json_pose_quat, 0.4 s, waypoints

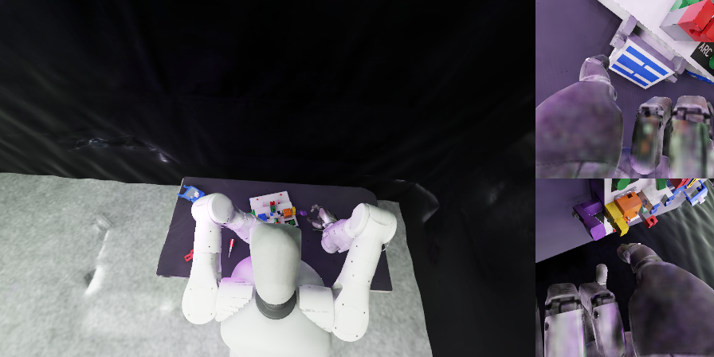R 461 -169 150, 37 60 -71, -86 51 -2, 25, tips -39 -78 198, -35 -109 196, -18 -75 99, 1 -78 91, 19 -87 80. L 345 -30 62, 48 15 -86, 15 -98 -8, 80, tips -55 52 200, -55 146 200, -17 75 101, 3 76 93, 21 82 84. Camera -86 36 1324, 53 2 -85, 8 -100 2
{"right": {"position": [0.461, -0.169, 0.150], "rotation": [0.336, -0.459, 0.802, 0.180], "gripper": 0.025, "thumb": [-0.039, -0.078, 0.198], "index": [-0.035, -0.109, 0.196], "middle": [-0.018, -0.075, 0.099], "ring": [0.001, -0.078, 0.091], "little": [0.019, -0.087, 0.080]}, "left": {"position": [0.345, -0.030, 0.062], "rotation": [0.060, -0.963, -0.063, -0.254], "gripper": 0.080, "thumb": [-0.055, 0.052, 0.200], "index": [-0.055, 0.146, 0.200], "middle": [-0.017, 0.075, 0.101], "ring": [0.003, 0.076, 0.093], "little": [0.021, 0.082, 0.084]}}

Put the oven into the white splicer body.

{"right": {"gripper": 0.027, "index": [-0.035, -0.108, 0.196]}, "left": {"position": [0.336, -0.033, 0.079], "rotation": [0.060, -0.963, -0.064, -0.255], "gripper": 0.083, "index": [-0.055, 0.145, 0.200]}}
